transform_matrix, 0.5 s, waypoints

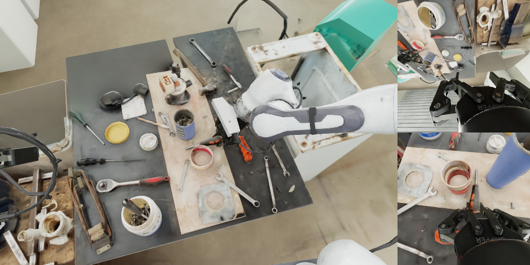R 502 -112 16, -13 48 -87, 97 25 -1, 32. L 349 358 382, 47 -1 -88, 0 100 0, 88. Camera 117 8 843, 46 -6 -89, -12 -99 0
right matrix: -0.212 0.968 -0.131 0.502 0.843 0.249 0.476 -0.112 0.493 -0.010 -0.870 0.016; gripper: 0.032
left matrix: -0.880 0.005 0.475 0.349 0.002 1.000 -0.006 0.358 -0.475 -0.005 -0.880 0.382; gripper: 0.088

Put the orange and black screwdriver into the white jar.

right matrix: -0.209 0.969 -0.132 0.513 0.843 0.247 0.477 -0.111 0.495 -0.012 -0.869 0.034; gripper: 0.000
